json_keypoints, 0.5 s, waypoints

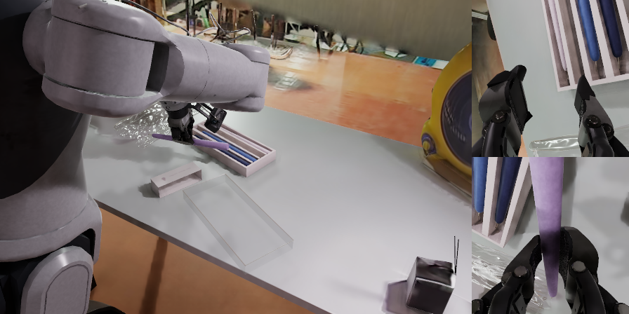R 421 56 62, 27 6 -96, -92 -29 -28, 17. L 543 129 112, 26 -80 -54, -66 26 -70, 44. Camera -254 -623 665, 66 49 -57, 60 -80 0
{"right": {"points": [388.3, 48.8, 177.1, 438.2, 61.2, 67.1, 404.1, 50.4, 56.7]}, "left": {"points": [511.7, 225.1, 176.9, 521.2, 137.7, 89.2, 563.8, 120.6, 134.3]}}

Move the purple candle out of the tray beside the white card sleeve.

{"right": {"points": [343.1, 79.4, 174.6, 374.4, 95.9, 59.5, 357.4, 86.3, 55.2]}, "left": {"points": [511.8, 224.8, 177.3, 521.3, 137.6, 89.4, 563.9, 120.5, 134.5]}}
